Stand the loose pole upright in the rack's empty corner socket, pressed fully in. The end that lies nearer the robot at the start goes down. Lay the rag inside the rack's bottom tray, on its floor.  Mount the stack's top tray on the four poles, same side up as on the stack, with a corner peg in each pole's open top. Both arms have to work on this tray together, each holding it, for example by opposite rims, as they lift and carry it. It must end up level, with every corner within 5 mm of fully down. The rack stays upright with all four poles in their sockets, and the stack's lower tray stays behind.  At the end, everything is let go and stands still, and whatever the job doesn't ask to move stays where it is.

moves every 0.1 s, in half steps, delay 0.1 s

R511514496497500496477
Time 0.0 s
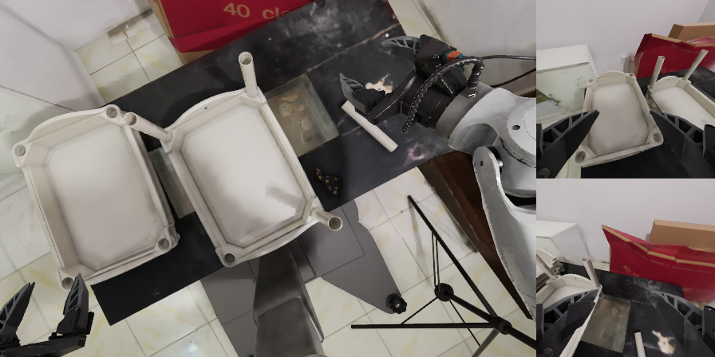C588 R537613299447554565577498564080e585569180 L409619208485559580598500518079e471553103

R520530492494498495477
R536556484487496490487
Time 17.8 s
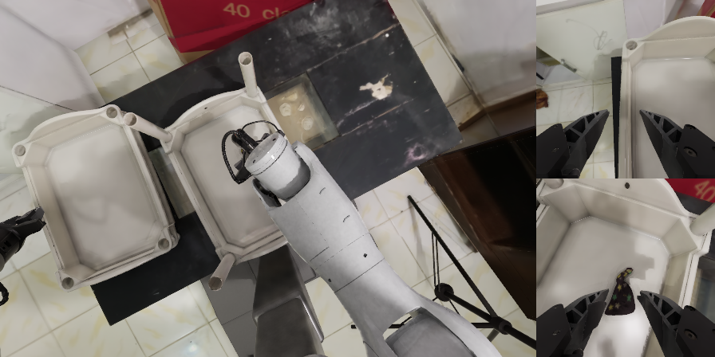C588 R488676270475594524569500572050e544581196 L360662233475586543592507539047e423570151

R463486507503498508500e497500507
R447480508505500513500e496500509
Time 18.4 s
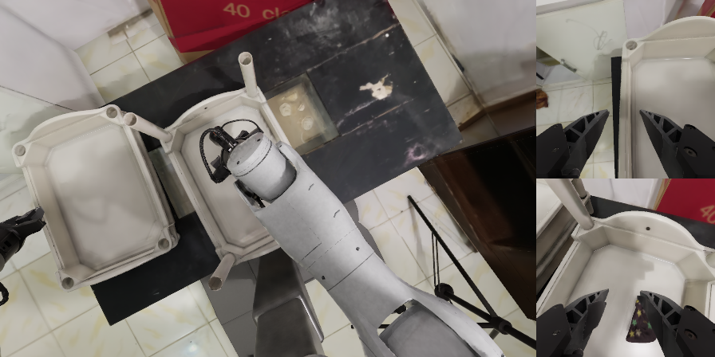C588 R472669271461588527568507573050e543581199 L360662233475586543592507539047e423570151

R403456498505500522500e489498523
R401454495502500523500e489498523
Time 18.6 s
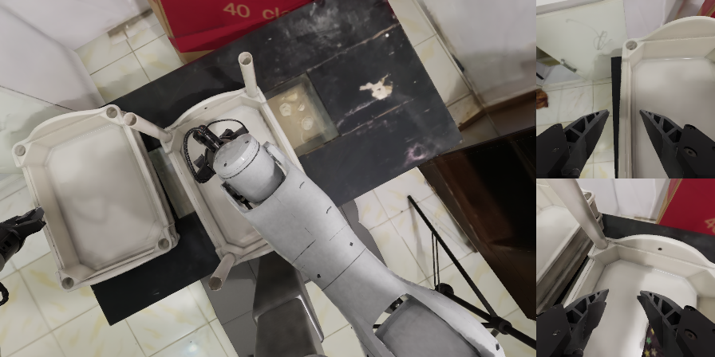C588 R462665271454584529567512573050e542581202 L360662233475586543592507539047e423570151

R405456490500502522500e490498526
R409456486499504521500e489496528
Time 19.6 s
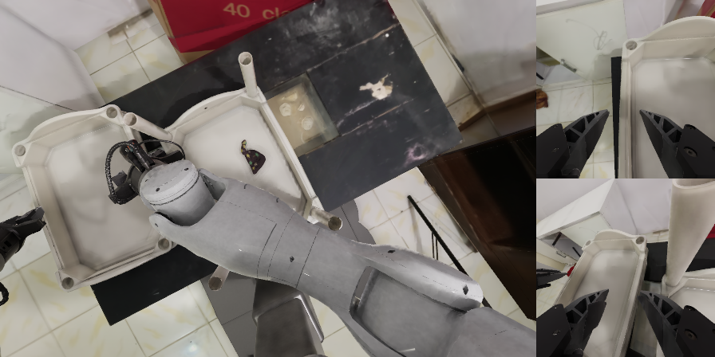C588 R426650258436572527570541558050e537578215 L360662233475586543592507539047e423570151

R495516469487510494500e491492524
R503520470486510491500e492492523
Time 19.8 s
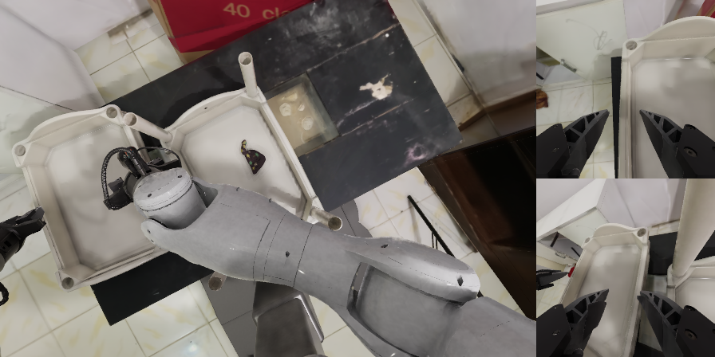C588 R425652254438575525573543553050e536578217 L360662233475586543592507539047e423570151

R512524470485510489500e494492522
R516524475488510488500e494492522
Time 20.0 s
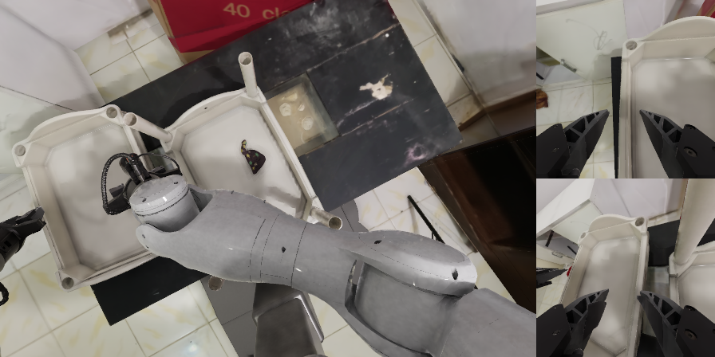C588 R426654251442578523577543547050e536577219 L360662233475586543592507539047e423570151

R519526478490508489500e495492520
R520524481492506489500e495494515
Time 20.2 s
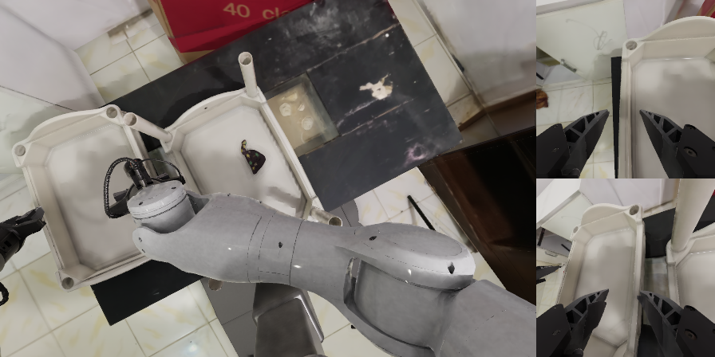C588 R428657247446582521580542542050e535576221 L360662233475586543592507539047e423570151

R522522486493506488500e496494514
R519518489494506490500e495496511
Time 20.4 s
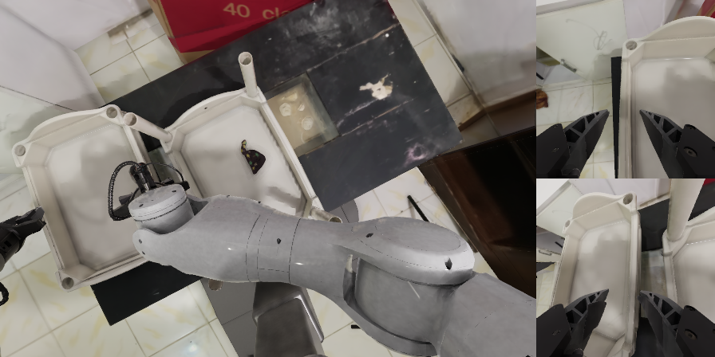C588 R430659245450584519583540539050e535576223 L360662233475586543592507539047e423570151

R512512494496504494500e498496508
R508506497e499498506
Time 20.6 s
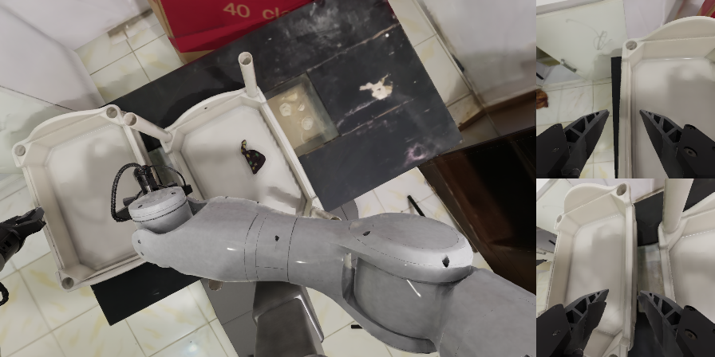C588 R431661244453586518585539536050e534575224 L360662233475586543592507539047e423570151

R504502502e500498504
hold
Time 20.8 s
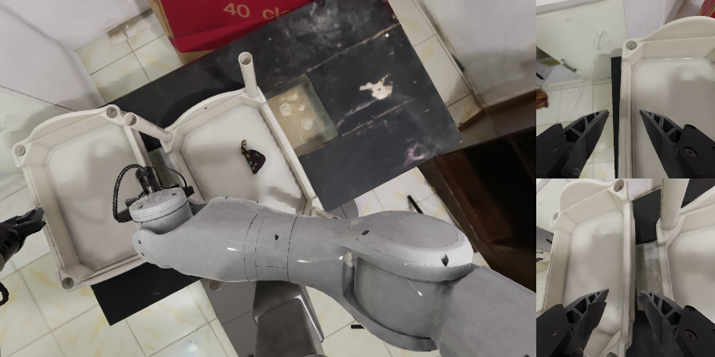C588 R432662243454587518585538536050e534575224 L360662233475586543592507539047e423570151

hold
hold
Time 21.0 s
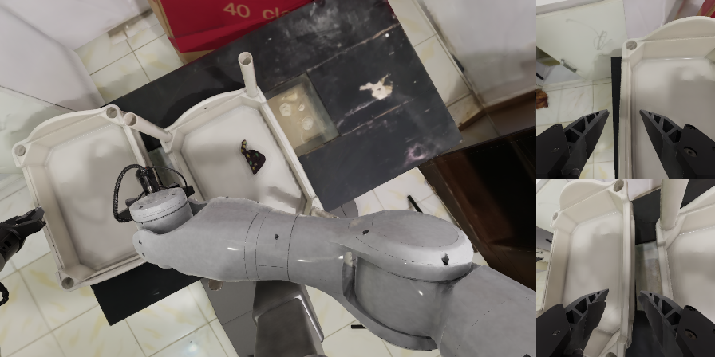C588 R432662243454587518585538536050e534575224 L360662233475586543592507539047e423570151

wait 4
R494516504 L497516507
R484534506 L492532516
R476546509 L489546523
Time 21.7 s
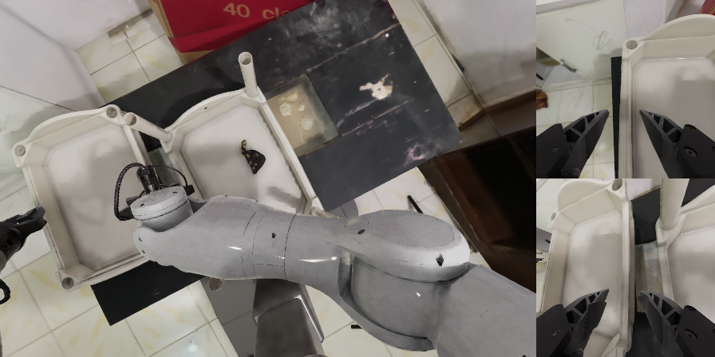C588 R431664244454587518585538535050e532574224 L359664234475586544592508538047e423570154

R474550512 L485552526
R481540511 L490540522
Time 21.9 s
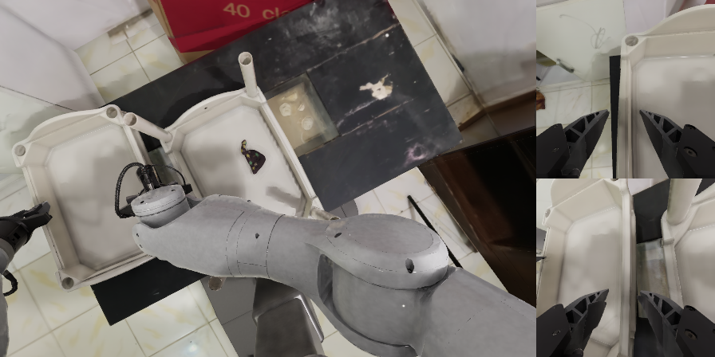C588 R429669245453587518585539535050e526573223 L358669237475586544592508538047e422570160

R486528507 L491528514
R492512503501500498460 L493514506500500500460
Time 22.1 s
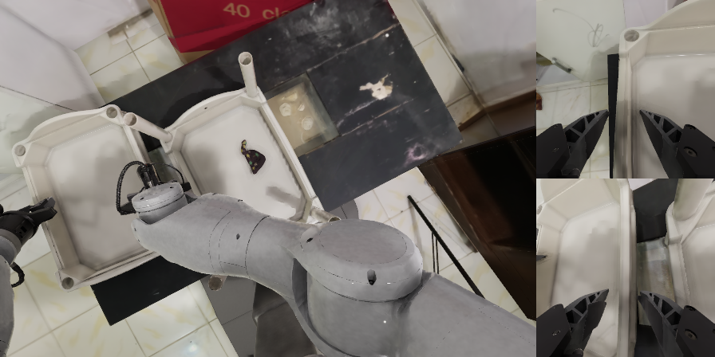C588 R427673246454587518585538535050e520570222 L357673239475586544592507538047e421569167

R497502501501500498460 L497504501498500499460
R497500501500500500465 L500500500500500500466
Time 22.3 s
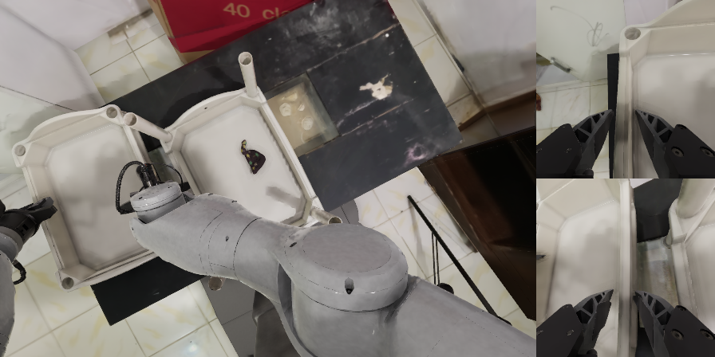C588 R427674246454587518586538535027e517569221 L357674240475586544592507538028e421569170

R496498498500500500483 L500500500500500500479
R497498496500500500483 L500500500500500500479
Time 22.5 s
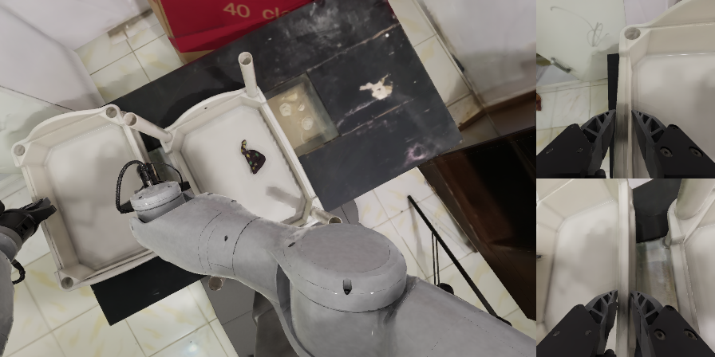C588 R427674247455587518586537535018e516568221 L357674240475586544592507538022e421568170

R497498496499500502483 L501500498500500500479
hold
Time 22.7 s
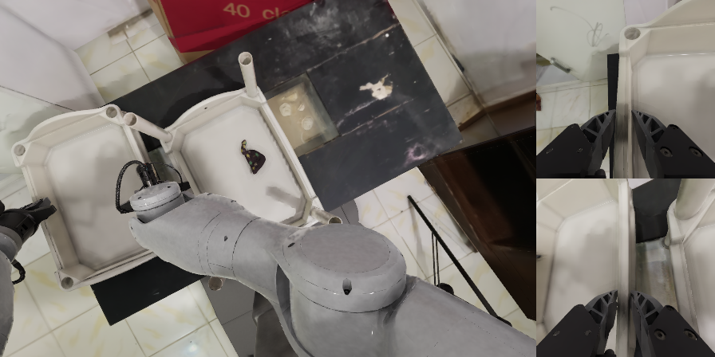C588 R427674247455587519586537535018e516568221 L357674240475586544592507538022e421568170

R496500498
hold
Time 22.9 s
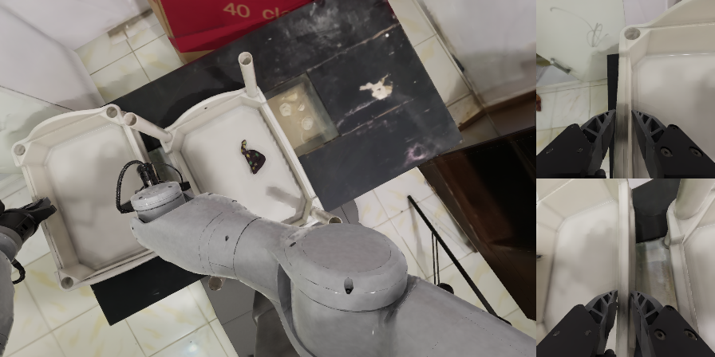C588 R427674247455587518586537535018e517569221 L357674240475586544592507538022e421568170

hold
hold
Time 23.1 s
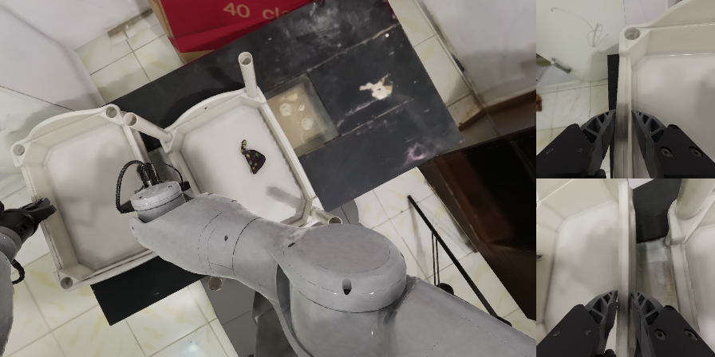C588 R426674247454587518586538535018e516568221 L357674240475586544592508538022e421568170

hold
R500480500 L500482500
R500462500 L500462500
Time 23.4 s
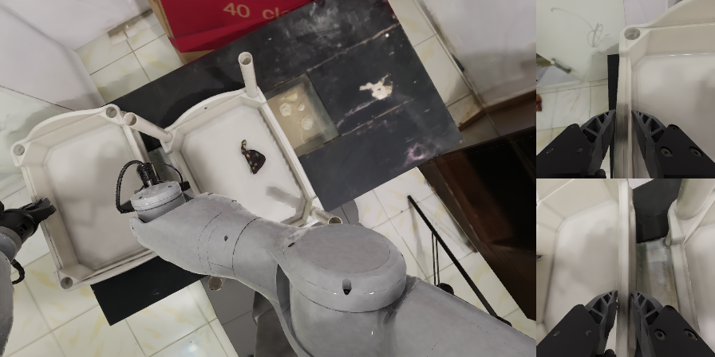C588 R427674246455587518586537535018e517569222 L357673240475587543592507538022e421569169

R496436500 L496436503
R496422500 L496420503
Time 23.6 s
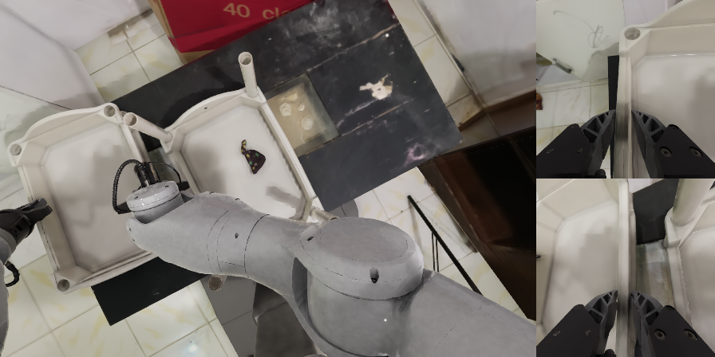C588 R427669246455588518586537535018e522571223 L357669239476587543592507538022e421569164

R495400502 L496398505
R494386504501498503490 L496384503503498504490
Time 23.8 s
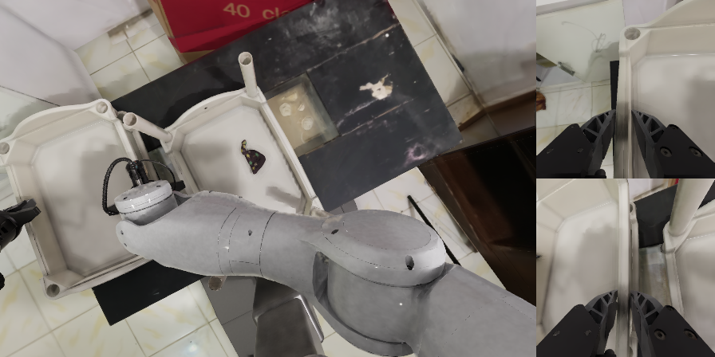C588 R427661246455588518586537535018e528572225 L357661239476587543592507538022e420569157

R493376506 L495374502505498504490
R494372504501498503490 L495370502
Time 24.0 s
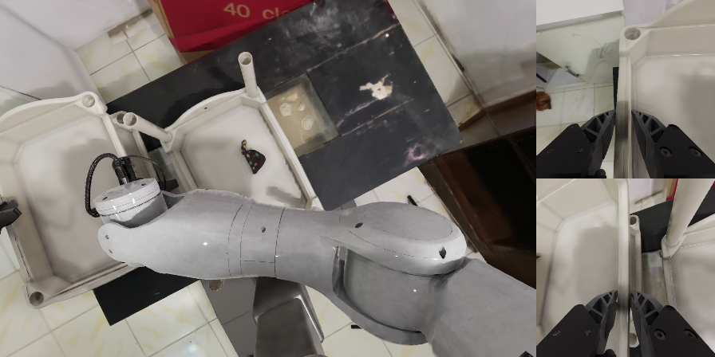C588 R427649247456588518586536536018e532573227 L358649239475587543592507539022e420568151

R506370507502496505490 L507370503505498503490
R519372511502496505490 L519372507505498504490
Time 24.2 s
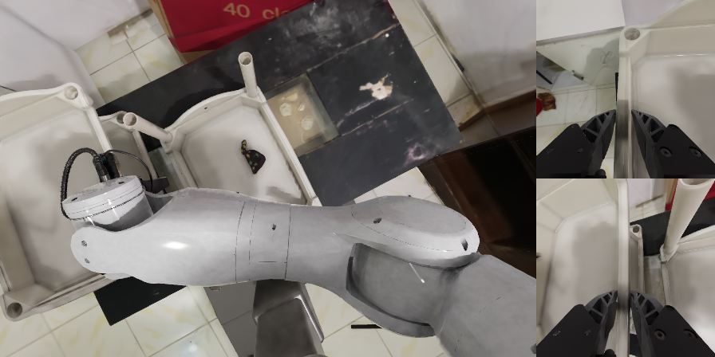C588 R428637247455588518586536537018e535573229 L358636239475587543591507540022e419567146

R550392515 L551392509503498504490
R574408517503496504490 L574406511503498504490e441426439
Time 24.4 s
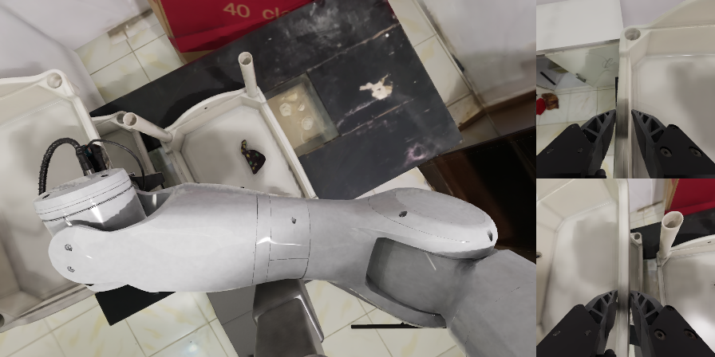C588 R431625248454587518585537538018e539573231 L362624240475586544591505541022e418565142

R603446520 L608440505e468452451
R619474521 L624458505497498507490e501486470
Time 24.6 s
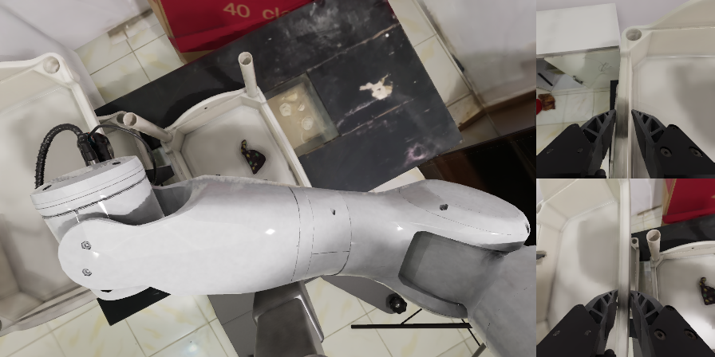C588 R439616250453586518584538539019e547573233 L370617241475586545590504542022e415561138

R630496524503498499490 L634482511499498506490
R630500524e635468513 L632494516
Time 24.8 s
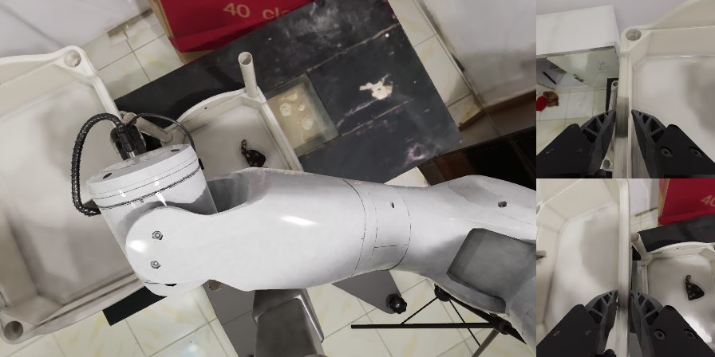C588 R451614252452586518583538540019e559573234 L382614241472585544590507544022e416560135

R629502521501498498490e635454509 L629500517e547538509
R628500523 L627498518503500499490e544534514
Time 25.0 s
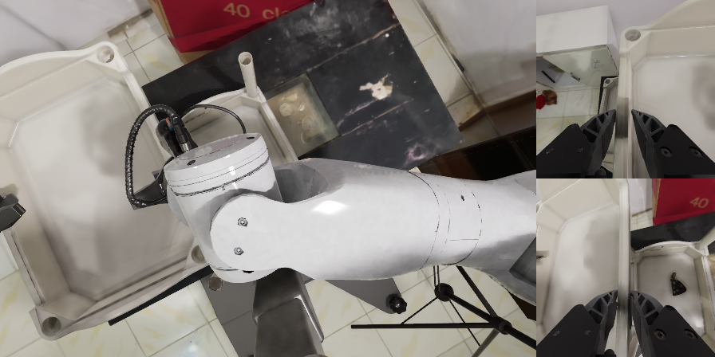C588 R464614254452586517583538541018e572569234 L395614243471585544589508545022e421565136

R628502523503498499490 L628500519
R628502523 L628500519503498499490
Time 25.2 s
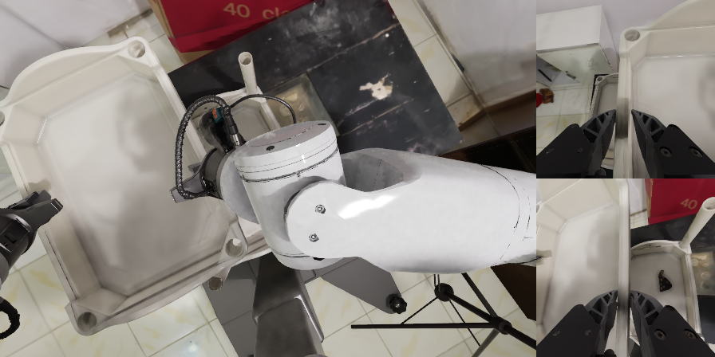C588 R477614256452586517582538542018e585563234 L408614244470585544589508545022e426569137

R629502521503498499490 L628498519
R629502521 L628498519e536524532
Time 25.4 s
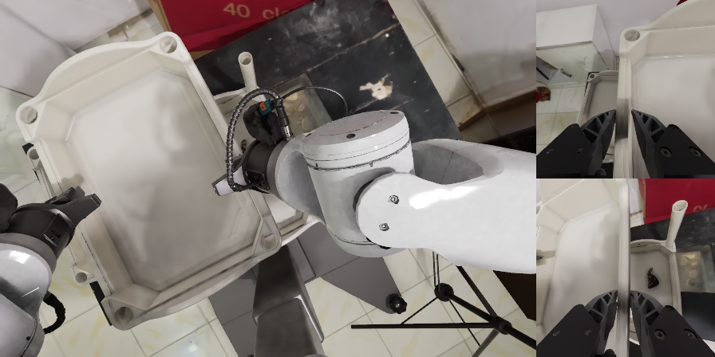C588 R489615258451586517582538543018e598554233 L421614246470585544588508546022e433573140

R616510517 L614506516503500499490e519514529
R601516515502498496490 L599512516
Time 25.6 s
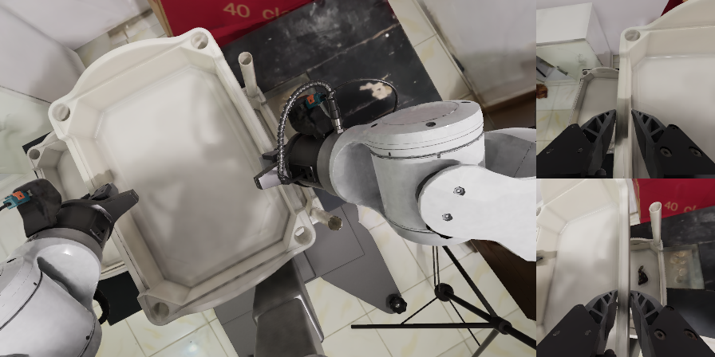C588 R501615260451585517581538544018e608542232 L433615247470585544588507547022e438576143

R573520510 L570518511
R550522506 L547518509
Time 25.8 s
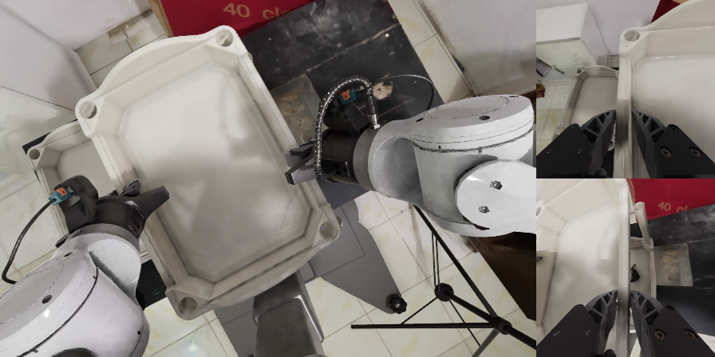C588 R510616262451585517581538544018e612532232 L442616248470584544588507547022e440577145

R523512502 L522510506
R511504501 L509502504
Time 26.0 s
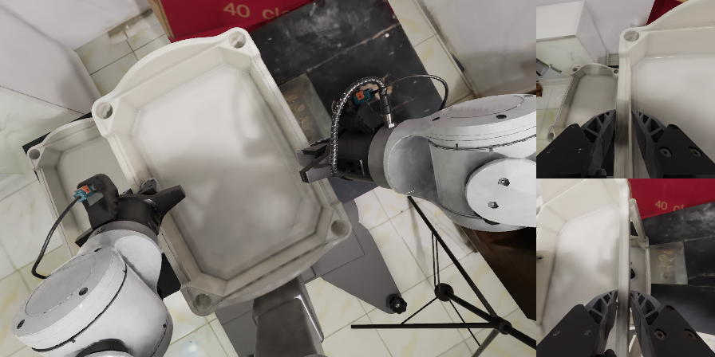C588 R514618262451586517581537545018e614528232 L445618248470585544588507547022e442578146

L500496504
L498496504
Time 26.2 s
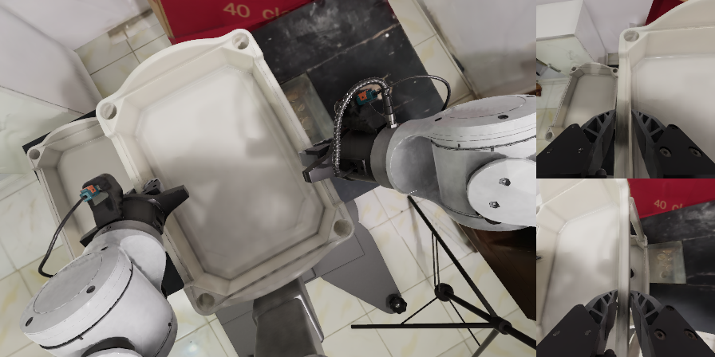C588 R515619262452586517582537544018e614528232 L446618248470585544588507546022e442578146

L498496504
L498496504
L498498504
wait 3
R503506499 L502510501
R504510500499500497490 L505518498499500497490
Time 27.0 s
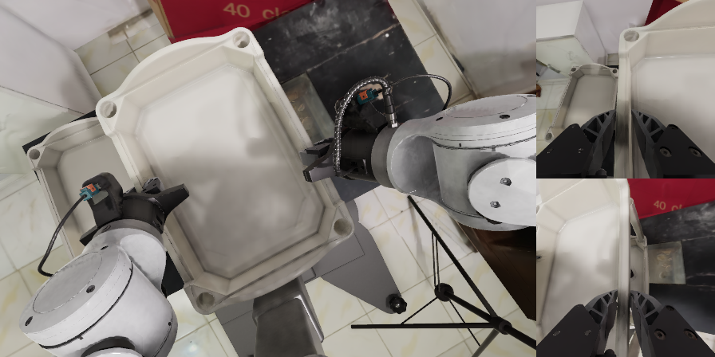C588 R515619263452586518582537545018e614528232 L446618249470584545588507546021e442578146

R502514496 L504522497
R499518497 L499520497
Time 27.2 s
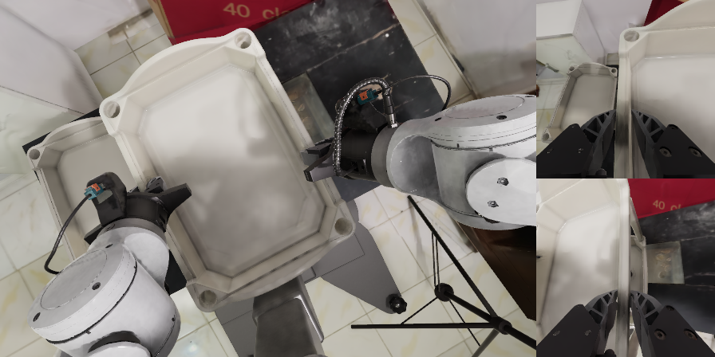C588 R516620263453586518582536545018e614528232 L447620249471585545588506546021e442578146

R498520499 L499522497
R498520499 L499522497
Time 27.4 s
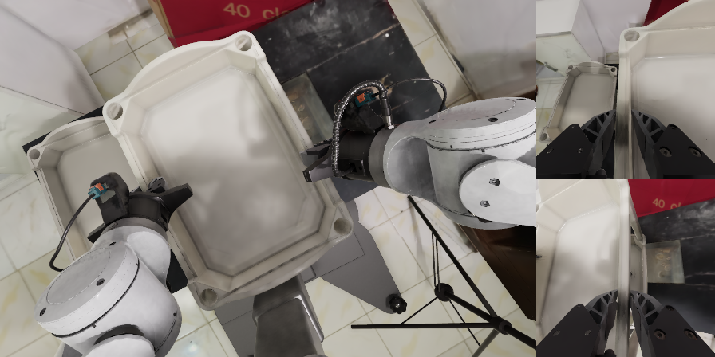C588 R516622262453586518582536545018e613530232 L447622249471585545588505546021e441578146

R499522497 L499524497
R499524497 L499526497
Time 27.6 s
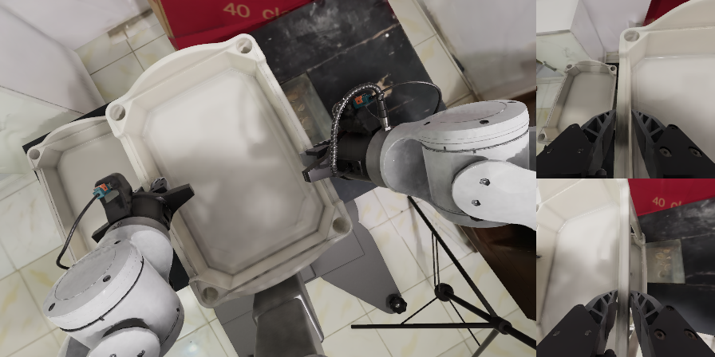C588 R516624262453586517582536545018e613531232 L447624249471585545588505546021e441578146

R498524499 L499526497
R498524499 L499526497
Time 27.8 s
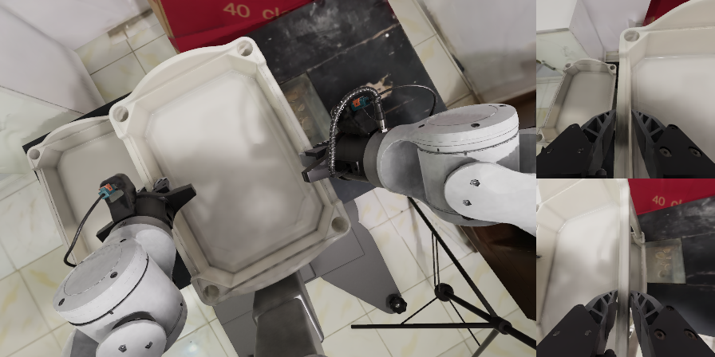C588 R516626262453586518582536545018e613533231 L447626249471585545588505546021e440577145

R498522499 L499524497
R499520497 L499522497
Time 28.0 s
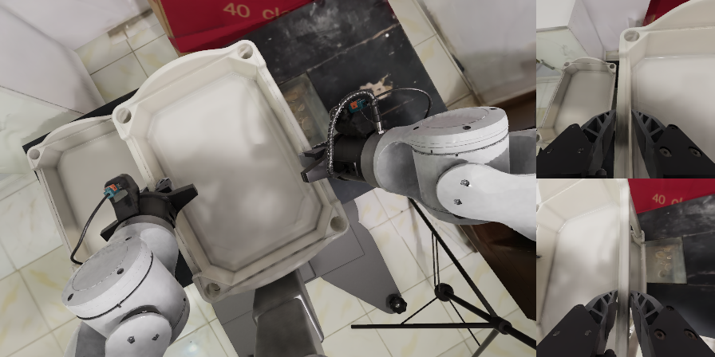C588 R516628262453586517582536545018e612535231 L447629249471585545588505546021e440577145

R498516499 L499516497
R496512498 L499514497
